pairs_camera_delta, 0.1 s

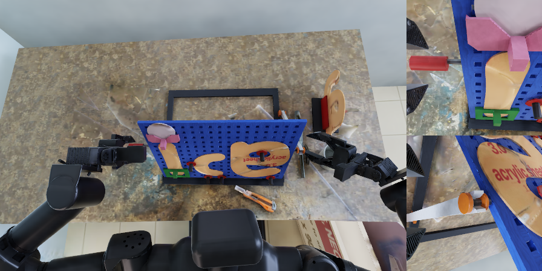R 401 31 932, -59 -31 75, 0 -92 -38, 64. L -258 48 869, 15 -3 99, 1 100 2, 44. Camera 1127, -9 -28 -95

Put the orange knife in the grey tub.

R: position x=+1 y=+20 z=+0 rotation rx=-8.6 ry=+3.6 rz=+5.6 grip=+2 | L: position x=-23 y=-4 z=-35 rotation rx=+1.2 ry=+4.6 rz=-2.5 grip=+1
